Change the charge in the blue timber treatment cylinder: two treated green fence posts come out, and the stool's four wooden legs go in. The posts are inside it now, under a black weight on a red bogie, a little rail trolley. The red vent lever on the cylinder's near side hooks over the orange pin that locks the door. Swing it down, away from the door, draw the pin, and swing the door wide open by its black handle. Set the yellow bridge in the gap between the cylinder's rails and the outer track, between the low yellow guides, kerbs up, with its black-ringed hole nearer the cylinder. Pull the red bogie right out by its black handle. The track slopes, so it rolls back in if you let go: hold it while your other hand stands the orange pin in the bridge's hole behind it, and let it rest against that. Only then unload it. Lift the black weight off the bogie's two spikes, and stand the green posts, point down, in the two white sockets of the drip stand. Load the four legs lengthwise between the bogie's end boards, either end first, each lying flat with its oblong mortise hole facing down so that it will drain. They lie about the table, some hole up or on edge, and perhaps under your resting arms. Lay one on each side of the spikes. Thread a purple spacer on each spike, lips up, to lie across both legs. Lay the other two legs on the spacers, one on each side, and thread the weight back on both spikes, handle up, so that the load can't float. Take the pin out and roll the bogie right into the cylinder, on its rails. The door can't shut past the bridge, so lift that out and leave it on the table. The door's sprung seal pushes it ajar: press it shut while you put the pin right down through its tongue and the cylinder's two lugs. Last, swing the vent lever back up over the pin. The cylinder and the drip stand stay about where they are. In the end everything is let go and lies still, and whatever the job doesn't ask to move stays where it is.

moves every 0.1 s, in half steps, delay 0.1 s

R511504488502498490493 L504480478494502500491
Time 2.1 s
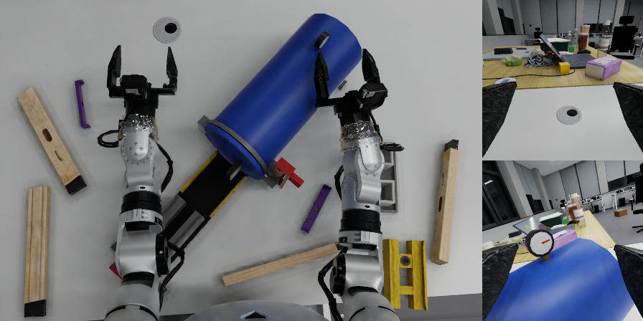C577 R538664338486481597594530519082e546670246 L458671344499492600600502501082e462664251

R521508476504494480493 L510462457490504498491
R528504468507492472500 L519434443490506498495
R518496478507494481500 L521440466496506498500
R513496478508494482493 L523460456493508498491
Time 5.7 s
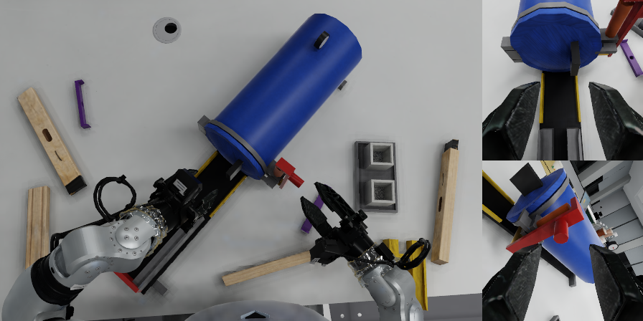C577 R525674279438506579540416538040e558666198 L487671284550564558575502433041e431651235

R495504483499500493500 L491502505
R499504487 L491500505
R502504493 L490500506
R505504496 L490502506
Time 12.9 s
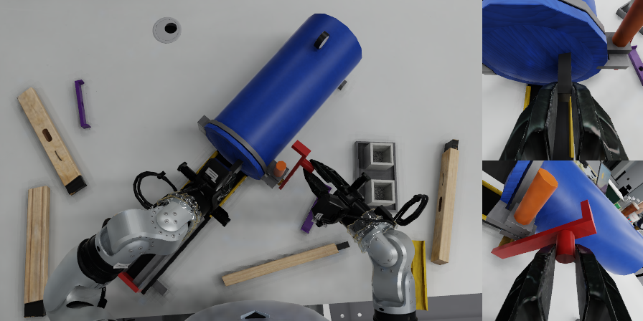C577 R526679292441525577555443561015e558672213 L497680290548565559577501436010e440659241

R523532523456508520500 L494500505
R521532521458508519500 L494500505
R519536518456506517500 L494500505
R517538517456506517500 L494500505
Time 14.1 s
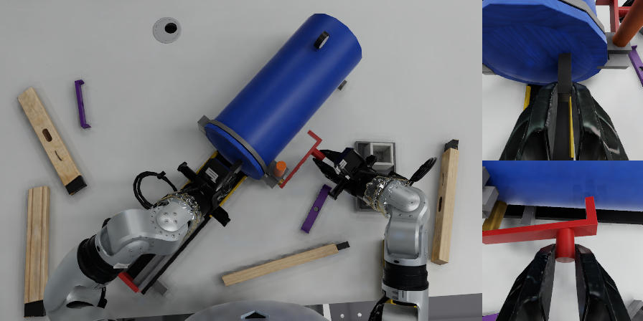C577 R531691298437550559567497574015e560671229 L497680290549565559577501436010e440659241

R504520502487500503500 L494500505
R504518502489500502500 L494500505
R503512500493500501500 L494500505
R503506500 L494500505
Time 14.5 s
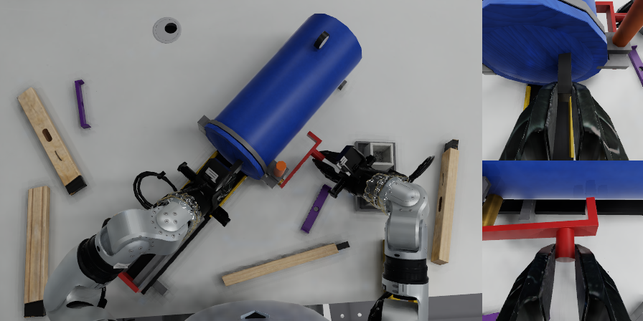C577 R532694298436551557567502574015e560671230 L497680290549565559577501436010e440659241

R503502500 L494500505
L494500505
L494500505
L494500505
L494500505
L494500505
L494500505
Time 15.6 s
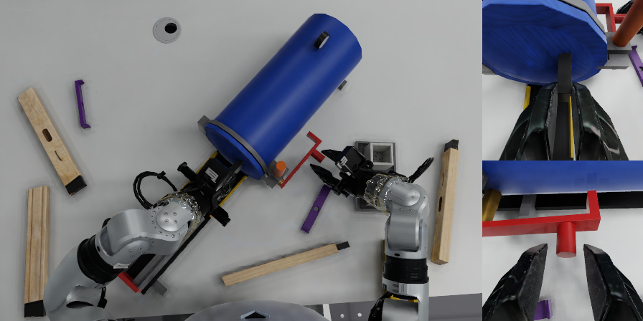C577 R532695297436553555567504574031e561671230 L497680290549565559577501436010e440659241

R500494506 L494500505
R500492506 L494500505
R516470488 L494500505
R533448471506496500500 L494500505
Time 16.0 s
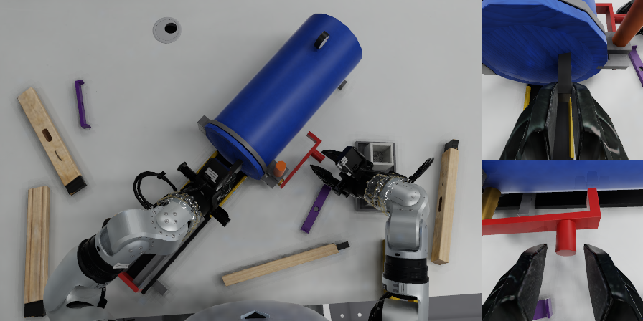C577 R533695296436554555567504574031e562670229 L497680290549565559577501436010e440659241

R505414466511484509500 L494500505
R468394472516474518500 L494500505
R446400473517468522505 L494500505
R444414472517466522500 L494500505
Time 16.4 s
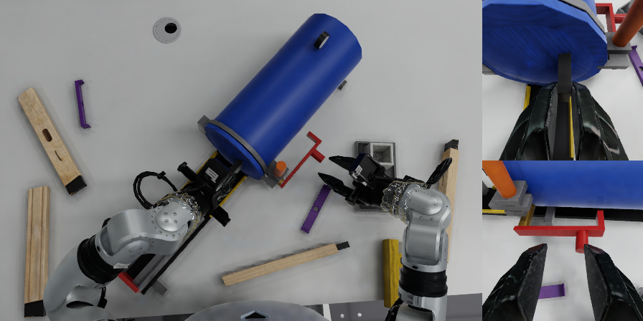C577 R531681290426546548557505582033e565668228 L497680290549565559577501436010e440659241

R456444477515472517500 L494500505
R470466484511480512500e510492502 L494500505
R479480492509486508500e511492498 L494500505
R479484492508488509500 L494500505
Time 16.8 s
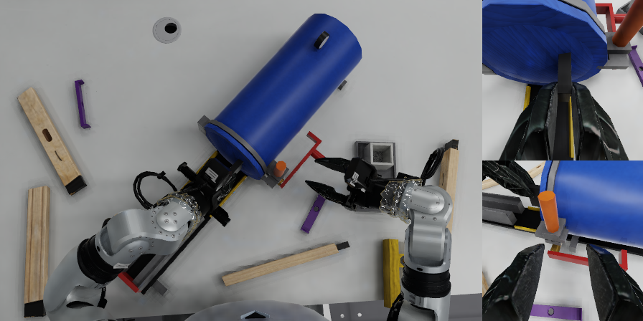C577 R525674286416538539544505590036e566668229 L497680290549565559577501436010e440659241

R482488495507492508500 L494500505
R485488495507492508500 L494500505
R483488493507492508500 L494500505
R488488495505494506500 L494500505
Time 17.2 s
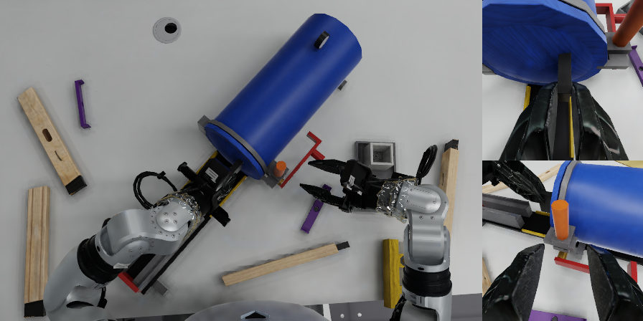C577 R523673284413535536539505592036e567667229 L497680290549565559577501436010e440659241

R492490499504496505500e507494499 L494500505
R496492501e507494499 L494500505
R497494503 L494500505
R498494504 L494500505
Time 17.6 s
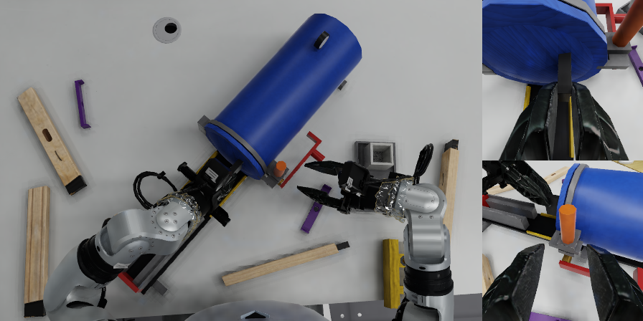C577 R522673284412534533537505593036e567667229 L497680290549565559577501436010e440659241

R498494504 L494500505
R498494504 L494500505
R498492504 L494500505
R498492504 L494500505
R500494503 L494500505
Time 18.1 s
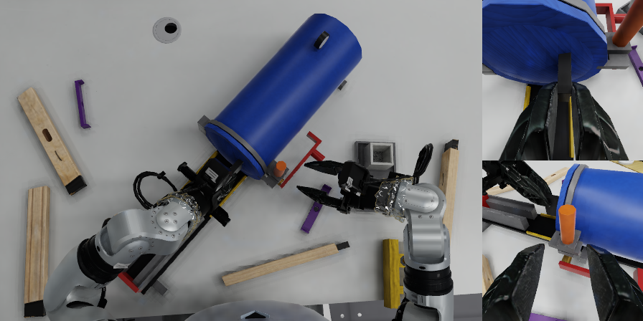C577 R522673284412533534537505593036e567667229 L497680290549565559577501436010e440659241

R500494503 L494500505
R500494503 L494500505
R500494503 L494500505
R500494503 L494500505
R500494503 L494500505
R500494503 L494500505
R500494503 L494500505
R500496503 L494500505
R498496501 L494500505
L494500505
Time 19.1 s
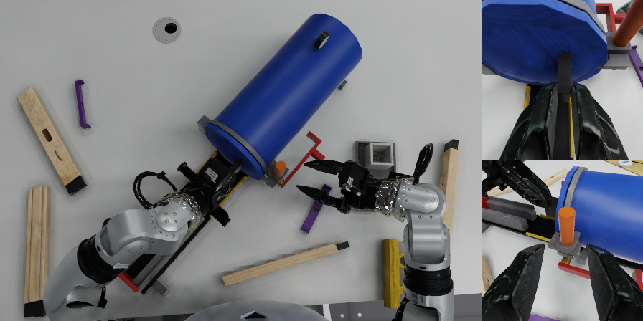C577 R522672284412533534537504593036e567667229 L497680290549565559577501436010e440659241

L494500505
L494500505
L494500505
R484504506 L494500505
R472508511 L494500505
R467512513 L494500505
R475512511 L494500505
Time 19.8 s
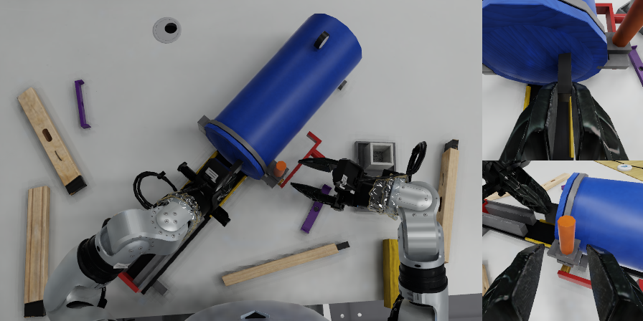C577 R518672286411531534537504593036e566668230 L497680290549565559577501436010e440659241

R480512507 L494500505
R483514507 L494500505
R484512506 L494500505
R484510506 L494500505
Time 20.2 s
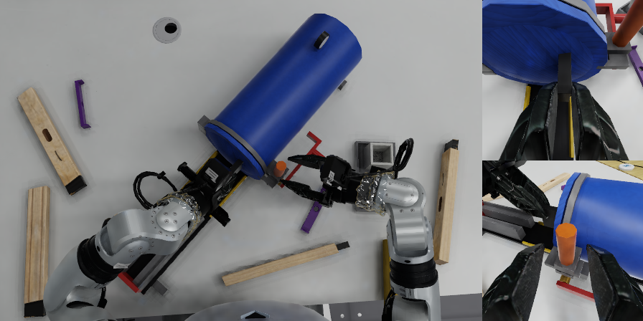C577 R515673287411531534537504593036e564668232 L497680290549565559577501436010e440659241

R484510506 L494500505
R484510506 L494500505
R488510505 L494500505
R494506502 L494500505
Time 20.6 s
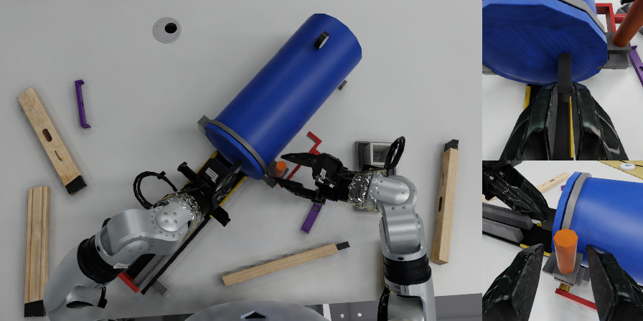C577 R512674288411531534537504593036e563669233 L497680290549565559577501436010e440659241

R498504501 L494500505
R498504501502500499470 L494500505
R498504501502500499470 L494500505
R498504501500500497484 L494500505
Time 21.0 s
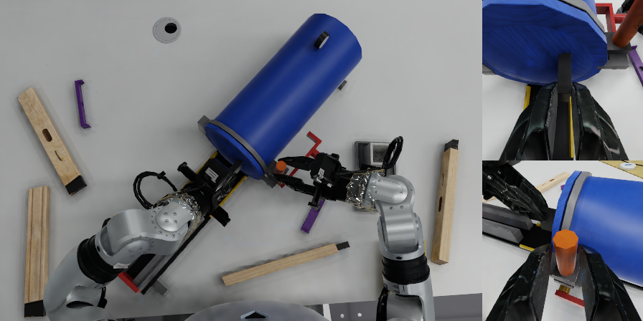C577 R512674288411531534537504593017e563669233 L497680290549565559577501436010e440659241

R500504500500500497489 L494500505
R500504500500500497489 L494500505
R498504501500500497489 L494500505
L494500505
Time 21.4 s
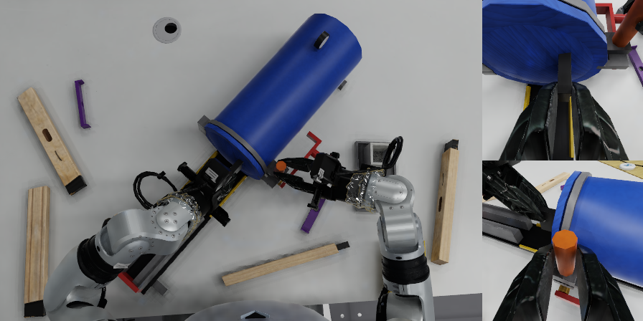C577 R512674288411531534537504593017e562669233 L497680290549565559577501436010e440659241

L494500505
L494500505
L494500505
L494500505
L494500505
L494500505
L494500505
R500482500 L494500505
R501460502 L494500505
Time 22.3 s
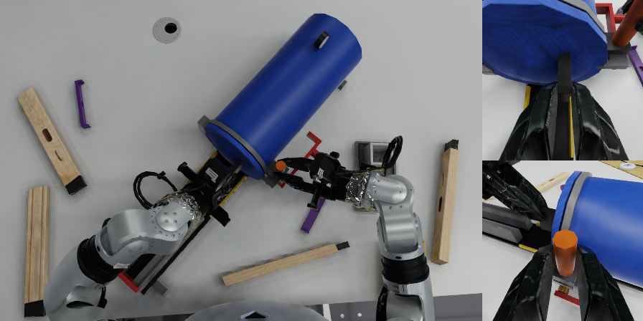C577 R512674288412532534538504593017e563669233 L497680290549565559577501436010e440659241

R500462500 L494500505
R503476500 L494500505
R502492499 L494500505
R502496499 L494500505
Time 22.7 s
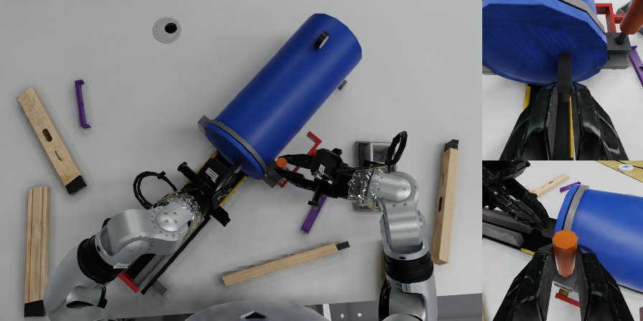C577 R512670288412533535538504592017e563668235 L497680290549565559577501436010e440659241

R500496500 L494500505
R500496500 L494500505
R500496500 L494500505
R500496500 L494500505
R500496500 L494500505
L494500505
L494500505
L494500505
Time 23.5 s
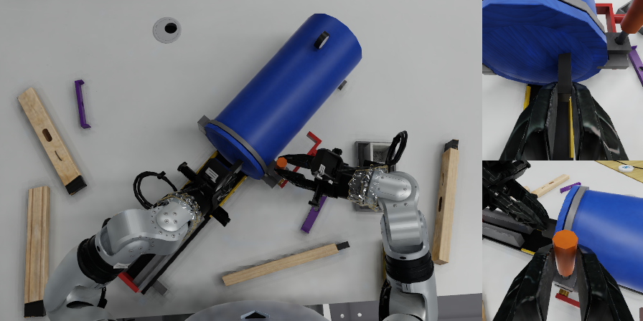C577 R512670288412532535538503592017e563668235 L497680290549565559577501436010e440659241

L494500505
L494500505
L494500505
R502498499 L494500505
R500494500 L494500505
R500496500 L494500505
L494500505
L494500505
L494500505
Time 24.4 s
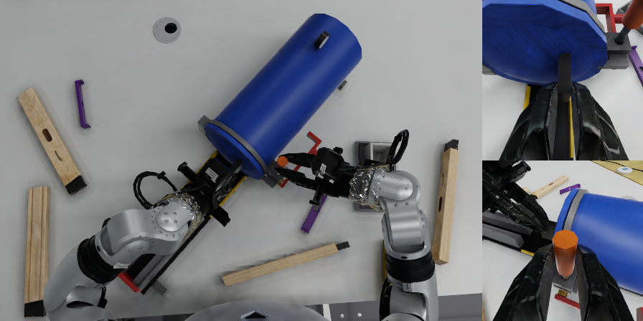C577 R512669288412532535538503592017e563668236 L497680290549565559577501436010e439658241

L494500505
L494500505
L494500505
L494500505
L487500498497510505500
L482500489492526509500
L473500484489536515500
L473500484486538515500
L470500487488540516500
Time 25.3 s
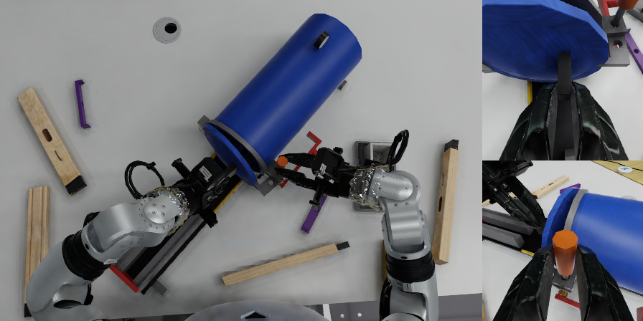C577 R512669288412532535538503592017e564668236 L493680287553571545564501423010e435651243

L468502488488540516500
L467502489489540515500
L468502491489540515500
L468502494490540516500
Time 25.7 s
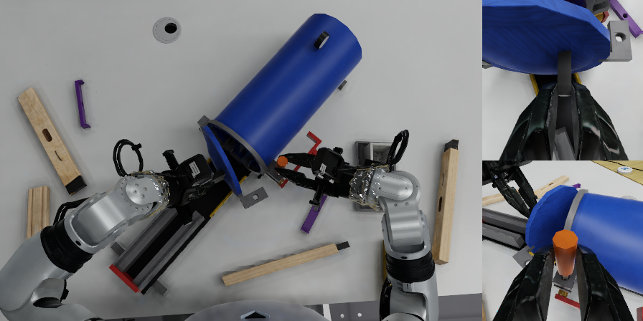C577 R512669288412532535538503592017e564668236 L487680285555579527543501410010e431642244

L466502495492542518500
R500508500 L465502496493542519500
R500516500 L463502501493542519500
R500522500 L463502503493540519500
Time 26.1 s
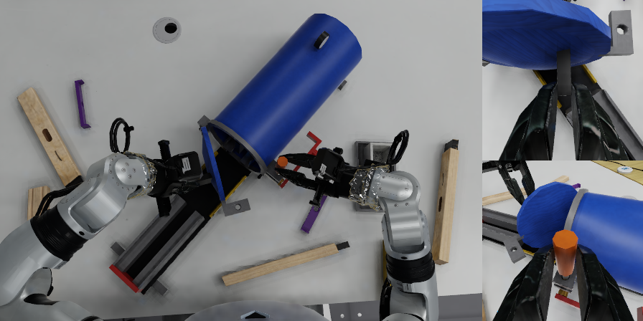C577 R513670288412532535538503592017e563668235 L481681285550586510519500402010e431635246

R499526498 L461502505496540520500
R497526500 L461502507497540521500
R497528500 L461502510500540521500
R497520500 L464502513501540523500
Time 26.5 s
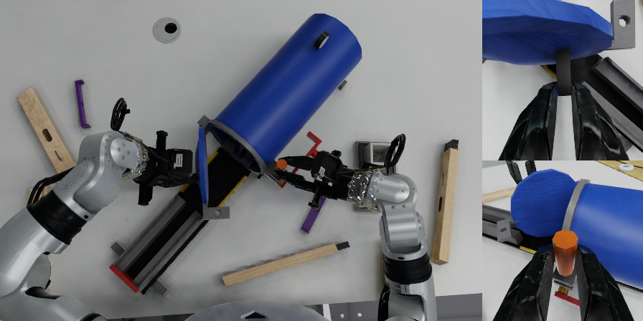C577 R512673288412532535538504592017e563669234 L475681286541591497494500400010e432632249

R497510500 L464502516503540524500
R497504500 L465502518503540524500
R500504500 L466502519504538523500
R500504500 L469502522507538523500
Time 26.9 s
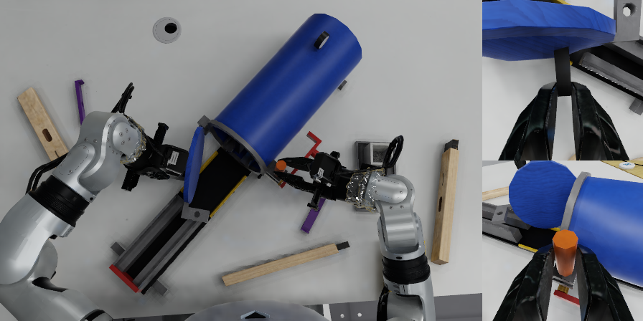C577 R512674288412532535538504593017e563669233 L469681288527596490470499405010e435630253

R497504500 L470502524509538522500
R497504500 L471502525511538522500e517478520
R499504498 L474502528511540522500e519476518
L478502527512540519500
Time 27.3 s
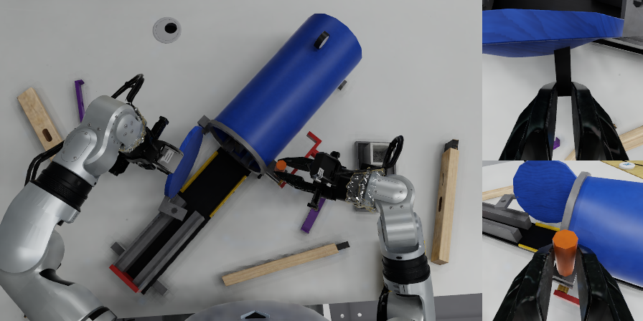C577 R512674288412532535538504593017e563669233 L463681293512599493449499414010e438629256

L481502527510540518500
L484502527513542518500
L485502529513542518500
L490502528513540515500
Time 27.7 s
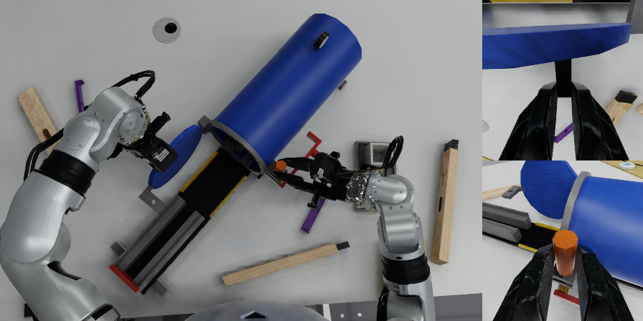C577 R512674288412532535538503593017e563669233 L459682298500600499431499428010e440627258

L491502524512534511500e515484511
L494500521511528509500e512482508
L498502510505518506500
L499502508504516505500
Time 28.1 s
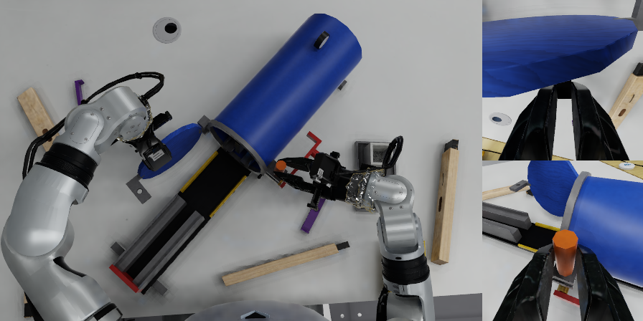C577 R512675288412532535538503593017e563669233 L457682302494600507420500440010e442625260

L499502511505518506500
L499500514507520508500
L499500514507522508500
L501500510504516505500
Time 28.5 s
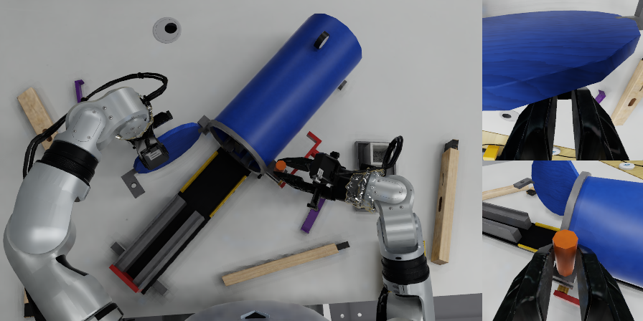C577 R512675288412532535538503593017e563669233 L456682305492599513414500448010e443625260

L503500503501510502500
hold
L503502497
hold
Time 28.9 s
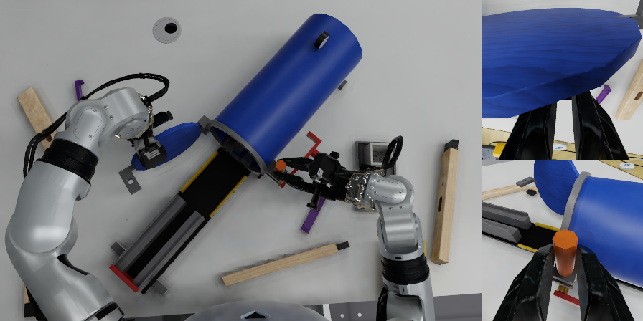C577 R512675288412532535538503593017e563669233 L456682306492599514413500451010e443625260

L503500497
L503500497
L503500497
L503500497
L503500497
L503500497
L503500497
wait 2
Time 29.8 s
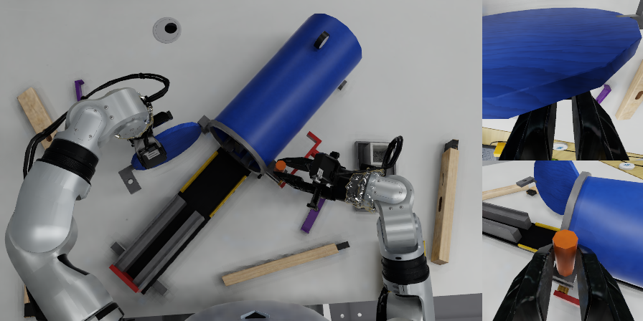C577 R512675288412532535538503593017e563669233 L456682306492599514412500452010e443625261

hold
R500502500500500500518 L502500499498500501516
R500502500500500500518 L502500499498500501516
R501498502501500502512 L500498503502496499510
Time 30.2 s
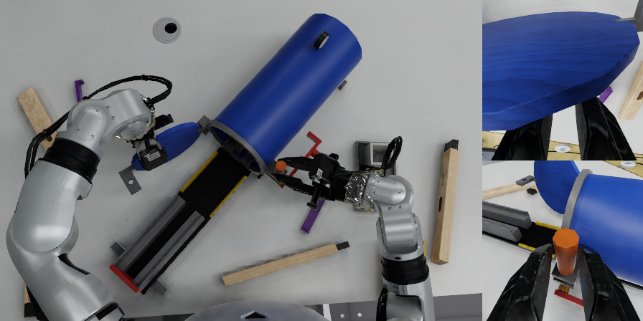C577 R512676287412533534538504593032e562669233 L457682305492599513411498455024e444625261

R501494504 L495496504502494499500
R501492504 L495496504502494499500
R500492503 L495496504503494500500
R500492503 L495496504503494500500
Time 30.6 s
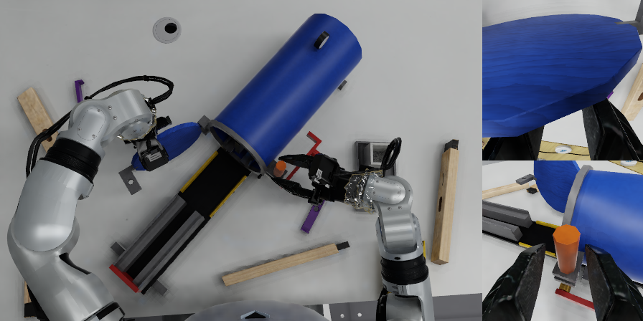C577 R512676287412533534538505592033e563669232 L457682305492599513411499454025e444624261

R527484495 L492472507507494502500
R556474485506500498500 L491448511510494505500
R561468484509502498500 L494442511511496504500
R549472492518502490505 L496434514513496502500
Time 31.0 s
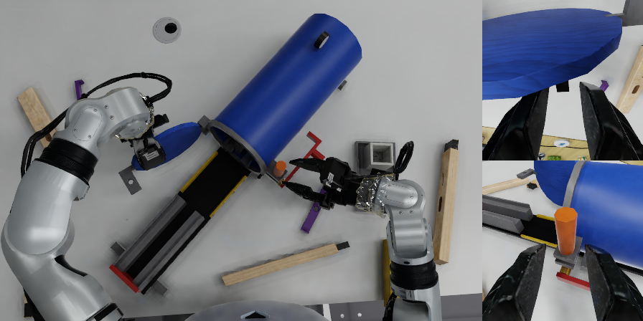C577 R519675285413535535539504592033e565668230 L456677305489598515411497455025e443622260

R540484497524502482505 L493422514514494504500
R528490502521502484500 L496442511511494501500
R528496502524502479505 L498470507506496498500
R534500502529502472500 L498488504503496497500
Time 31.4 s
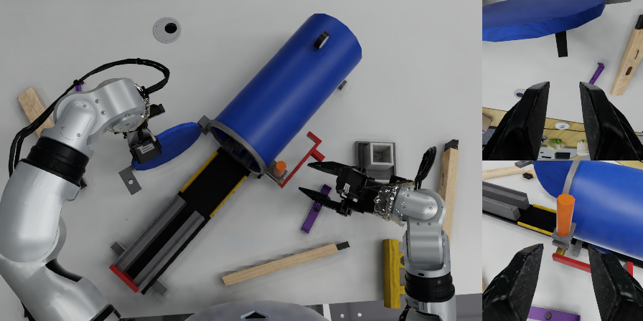C577 R524675284417539539539492592040e569666225 L455668306487597520411498455025e442618259

R541502501533502465506 L497490505503496497500
R540498502535500464500 L498490507504494499500
R540498500535496461507 L498490507504494499500e504482499
R540498500535494461505 L498490507504494499500e504482499
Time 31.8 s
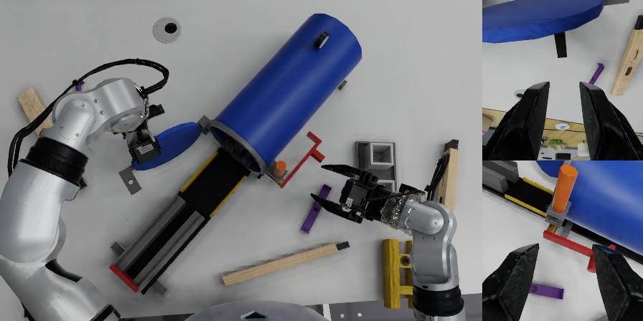C577 R531678283426549546534469589048e571664221 L455668307487597520411497455025e443618259

R540498497534492462507 L498496504503494497500
R539498495532490461505 L497498503502494499500
R537498494531488459507e520474477 L498494504503494497500
R534498494529486461505 L497494505503494497500
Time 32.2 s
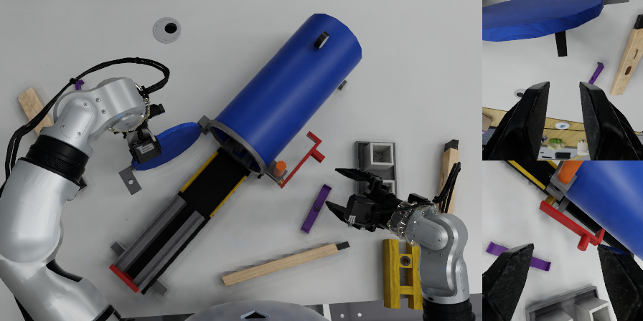C577 R538680281436558550520449584057e573661216 L455668306487597520411497455025e443616259

R532498491528482462507 L498492507503494497500
R532498491527480461505 L495492507504494499500
R532500488524478460507 L497492505504494499500
R533500487522476462505 L497492505504496499500
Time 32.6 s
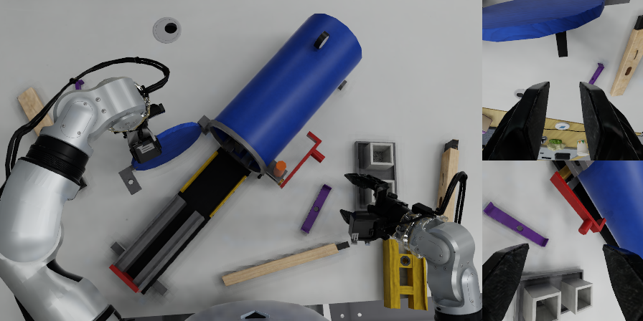C577 R543682278444565551497437577065e576657212 L455668306487597519411497455025e443616259

R532502485519474462507 L495492507504496499500
R534504484518474463505 L495492507504494499500
R532504482515472463507 L494492508504494499500e503486497
R531504481514470464505 L494492508504494499500e503486497
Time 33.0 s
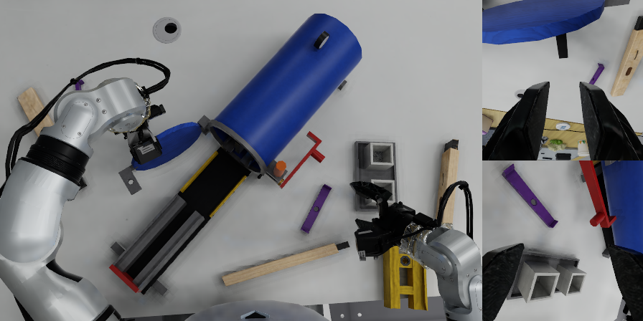C577 R549685274451572548471434569074e577654210 L456668306487597520411497455025e443616259

R532506479511470464506 L494494505503494497500
R533508477508468464500 L497496505503494497500
R533508477505468466500 L498492507504494499500
R531508475503466468500 L495492507504494499500
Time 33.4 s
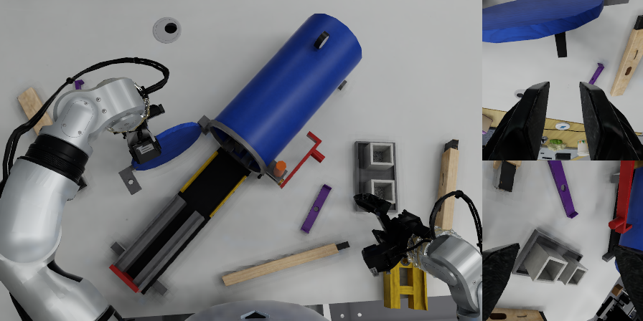C577 R554687270458581542445441558080e579650209 L455668306487597519411497455025e444615259

R532508472501466467500 L498492507504494499500
R535508470499466469500 L498492507504494499500
R535508470496466469500 L498492507504494499500
R536508468495466470500 L498492507504496499500
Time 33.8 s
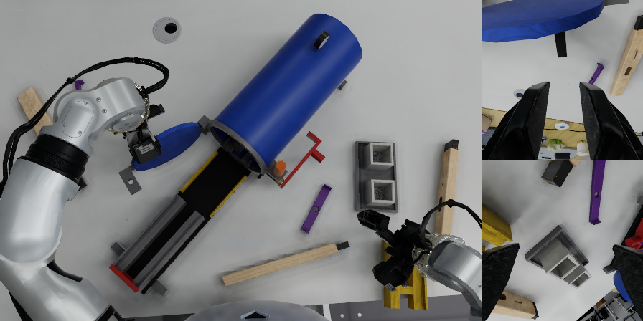C577 R559689264466588532423454545080e581646209 L455668306487597519411497454025e444615259

R536508468492466470500 L498492507504496499500
R538508467490466471500 L497492505504496499500
R539506466489466472500 L497492505504496499500
R541506464486466472500 L498492507504496499500
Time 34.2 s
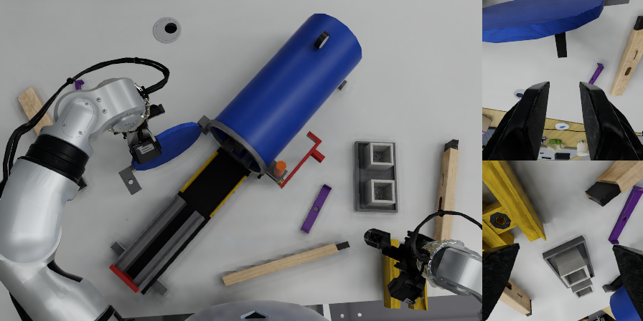C577 R565691258477595520409471529080e582642210 L455668306487597519411497455025e443615259

R539504466486470475500 L497490508504494499500
R535502470486474478500 L497490508504494499500
R530502474487480482500 L495492507504494499500
R521500484492488488500 L497492508504494499500
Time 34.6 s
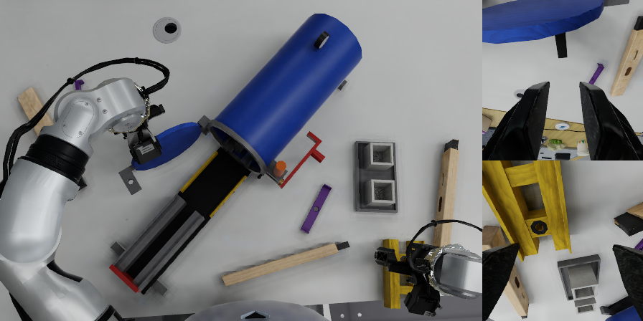C577 R571692253487599508402486515080e583639211 L455668306487597519411497455025e443615259

R518500487492490491500 L497492508504494499500
R518498490492490491500 L497492508504494499500
R519498488492490491500 L495490507504494499500
R518496490495492491500 L495490507504494499500
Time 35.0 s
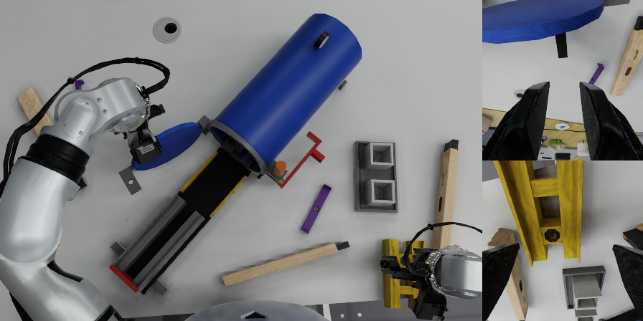C577 R573692250491600503401491510080e584637212 L455668306487597520411497454025e444615259

R518496490495490491500e504476505 L497492505
R518496490494490490500e504474507 L497494505
R514496498496492493500 L497494505
R505496503 L498494504
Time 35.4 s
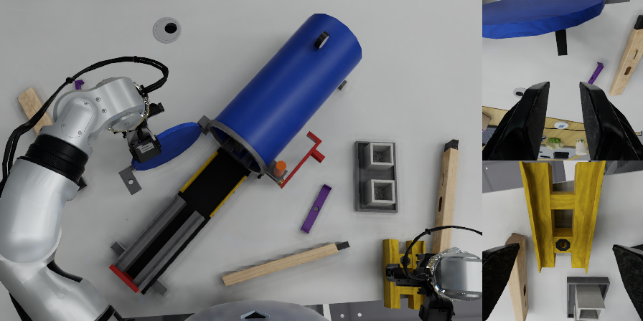C577 R575692248496600498400497504080e584635213 L455668307487597520412498453025e443615259

R505496503 L498494504
R505494503 L498494504
R505494503 L500494503
R505494503 L500496503
R505494506 L500496503
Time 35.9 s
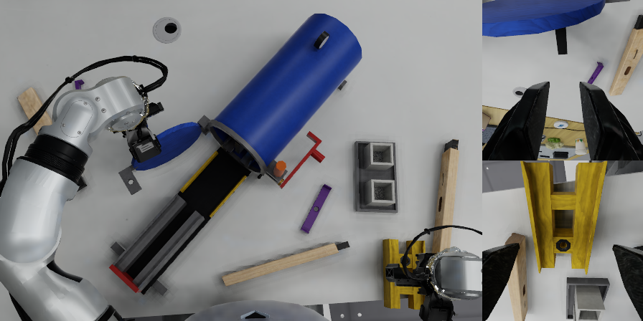C577 R575693248496600498400496504080e584635213 L455668307487597520412498453025e443615259

R505494506 L500496503
R504494505 L500496503
R505496503 L500496503
R504496505 L500496503
R504496505 L500496503
R504496505 L500496503
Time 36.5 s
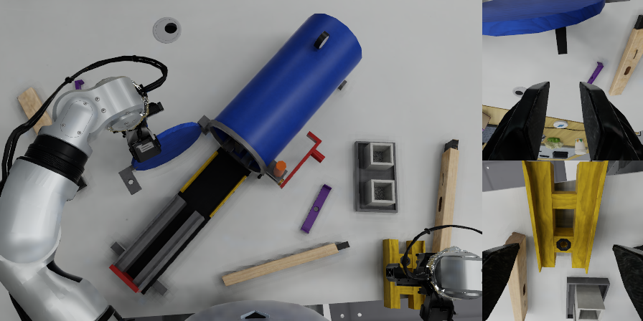C577 R575693248497600497400497504080e584634213 L455667307487597520412498453025e443615259

R504494505
R504494505
R504494505
R504494505
R504494505
R504494505
R504494505
R504494505
R503496503
